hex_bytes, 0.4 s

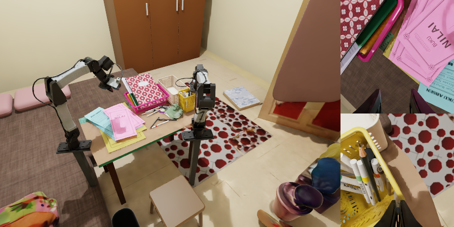R 181 790 1165, -4 88 48, 100 3 3, 5. L -384 697 1074, 22 91 35, -35 41 -84, 29. Camera 951, 0 65 76, 100 0 0

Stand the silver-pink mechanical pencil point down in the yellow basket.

8078027FE800800800FE4800800800800800800B27
